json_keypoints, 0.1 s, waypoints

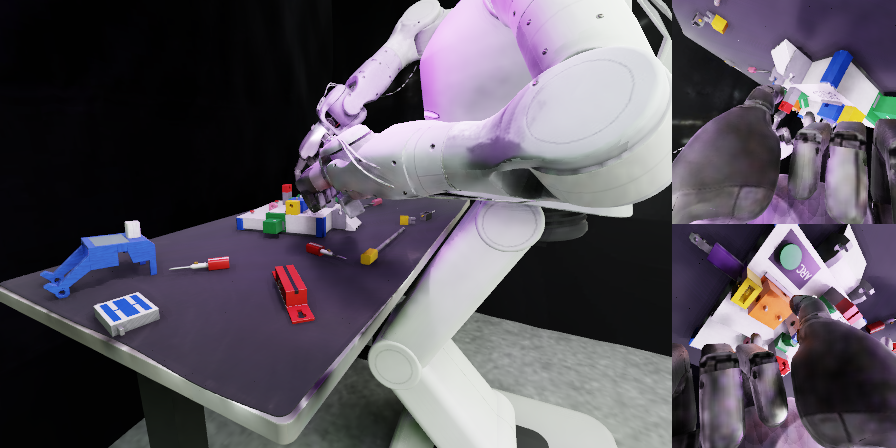R 485 -47 103, -13 -3 -99, -97 -20 13, 53, tips -44 -64 202, -41 -125 201, -18 -75 99, 1 -78 90, 19 -87 80. L 339 117 97, 17 -66 -73, 98 14 11, 39, tips -46 73 198, -45 122 199, -17 75 101, 3 76 93, 21 82 84. Camera -30 775 243, 47 -85 -26, -88 -48 0
{"right": {"points": [500.7, -43.9, 221.6, 520.3, -39.9, 97.9, 449.7, -54.1, 107.6], "thumb": [-44.1, -63.6, 202.2], "index": [-41.5, -125.3, 200.9], "middle": [-17.5, -74.6, 98.9], "ring": [1.1, -78.3, 90.5], "little": [19.4, -86.6, 80.0]}, "left": {"points": [318.4, 196.5, 184.4, 368.5, 121.0, 100.2, 310.2, 112.8, 93.8], "thumb": [-46.2, 72.6, 198.3], "index": [-45.2, 122.1, 199.4], "middle": [-16.6, 74.8, 100.8], "ring": [2.7, 75.8, 92.7], "little": [20.6, 82.5, 84.2]}}

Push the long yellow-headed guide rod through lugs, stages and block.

{"right": {"points": [501.6, -41.9, 221.6, 521.8, -39.0, 97.5, 449.3, -54.1, 107.9], "thumb": [-43.7, -64.6, 202.0], "index": [-41.0, -124.1, 200.7]}, "left": {"points": [305.1, 204.5, 179.5, 354.0, 130.6, 93.1, 294.5, 122.9, 87.1], "ring": [2.8, 75.7, 92.8]}}
